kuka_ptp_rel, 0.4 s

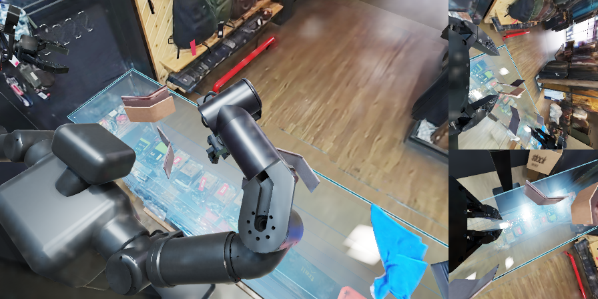R joints 44 -138 -74 -115 -104 75 19, 369 -110 150, 6 19 -98, 95 -30 0, 25. L joints 41 55 96 -118 24 65 -95, 269 539 255, 68 -42 -60, -51 -86 2, 103. Camera 48 -411 890, 40 35 -84, 66 -75 0

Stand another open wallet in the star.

R: PTP_REL {A1 -8.41, A2 9.24, A3 13.20, A4 -4.13, A5 29.00, A6 -0.99, A7 27.24}
R: GRIP(26.2)
